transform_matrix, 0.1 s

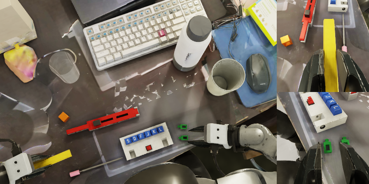R 130 -135 37, 30 81 -51, 94 -35 -1, 24. L 179 244 103, 5 -80 -60, -100 -8 3, 18. Camera 108 26 984, 19 -6 -98, -30 -95 0
right matrix: 0.190 0.935 0.298 0.130 0.476 -0.353 0.806 -0.135 0.859 -0.011 -0.512 0.037; gripper: 0.024
left matrix: 0.074 -0.996 0.050 0.179 -0.592 -0.084 -0.801 0.244 0.802 0.030 -0.596 0.103; gripper: 0.018

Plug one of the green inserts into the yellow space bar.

right matrix: 0.181 0.938 0.295 0.129 0.466 -0.346 0.814 -0.133 0.866 -0.010 -0.500 0.038
left matrix: 0.071 -0.995 0.072 0.181 -0.602 -0.100 -0.792 0.248 0.795 0.013 -0.606 0.105; gripper: 0.003
